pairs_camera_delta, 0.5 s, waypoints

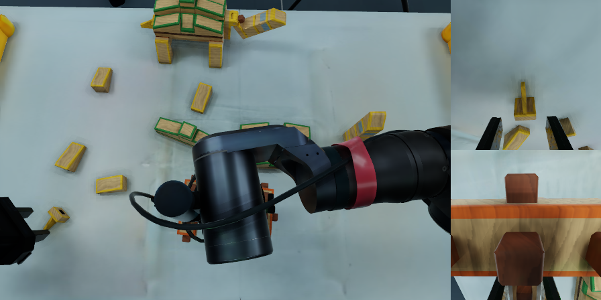R 2 115 515, -1 29 96, 11 -95 29, 31. L -370 143 537, 17 11 98, -68 -71 20, 47. Camera 623, 1 -29 -96

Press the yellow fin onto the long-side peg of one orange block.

R: position x=+0 y=+1 z=+0 grip=-31 | L: position x=+0 y=+4 z=+4 rotation rx=+0.0 ry=-0.4 rz=-3.1 grip=+1
